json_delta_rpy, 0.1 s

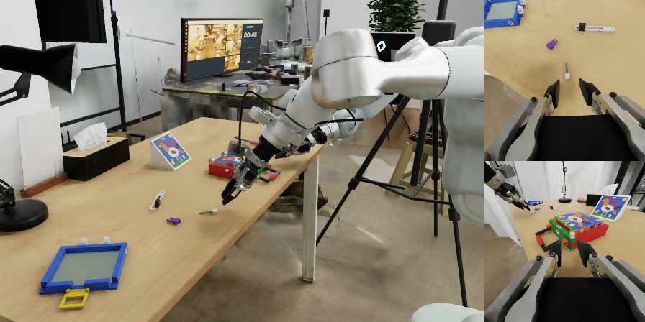R 561 -94 47, 59 77 -25, 79 -61 0, 31. L 563 265 41, 53 33 -78, 53 -85 1, 36. Camera 121 1120 484, 40 -86 -33, -91 -42 0

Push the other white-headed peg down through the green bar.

{"right": {"position": {"x": 5.3, "y": 11.3, "z": 4.2}, "rotation": {"roll": -2.0, "pitch": -0.6, "yaw": 3.3}, "grip": 0.74}, "left": {"position": {"x": 4.1, "y": 3.7, "z": -6.5}, "rotation": {"roll": 0.1, "pitch": 0.1, "yaw": 0.1}, "grip": 0.38}}
